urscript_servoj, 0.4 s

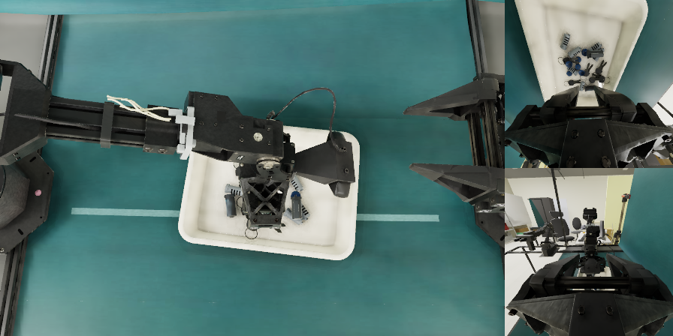R joints 0 -57 69 0 -15 1, 4 -183 317, 1 100 6, 100 -1 -1, 61. L joints 1 27 -9 0 75 -1, 3 -1 91, -1 5 -100, -100 -4 1, 34. Camera -179 -3 797, 29 2 -96, 2 -100 -2
servoj([0.0085, -1.0033, 1.1995, -0.0077, -0.2545, 0.0210]) # right
rq_move(0) # right
servoj([0.0132, 0.4738, -0.1620, -0.0052, 1.3006, -0.0261]) # left
rq_move(114) # left

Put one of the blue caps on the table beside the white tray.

servoj([0.0163, 0.4761, -0.1271, -0.0065, 1.2384, -0.0218]) # left
rq_move(118) # left
